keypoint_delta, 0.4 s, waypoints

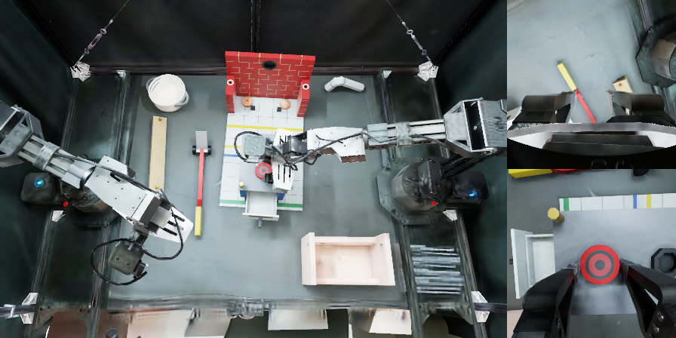R 38 822 280, -46 89 3, 8 1 100, 45. L -194 723 137, -16 98 10, -89 -18 42, 34. Camera 965, 1 95 33, 100 -1 0

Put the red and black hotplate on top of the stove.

R500501500503500541497500460 L503502500497500498506501495
